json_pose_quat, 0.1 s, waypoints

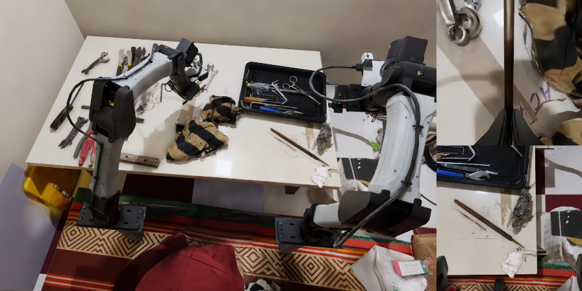R 282 -368 311, 48 -1 -88, 1 -100 2, 98. L 447 116 94, 22 -15 -96, -61 -79 -1, 6. Camera -183 -30 863, 49 2 -87, 8 -100 2
{"right": {"position": [0.282, -0.368, 0.311], "rotation": [0.006, 0.968, 0.007, 0.250], "gripper": 0.098}, "left": {"position": [0.447, 0.116, 0.094], "rotation": [0.036, 0.939, -0.318, 0.127], "gripper": 0.006}}

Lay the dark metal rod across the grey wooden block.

{"left": {"position": [0.415, 0.144, 0.084], "rotation": [0.037, 0.939, -0.319, 0.122], "gripper": 0.000}}
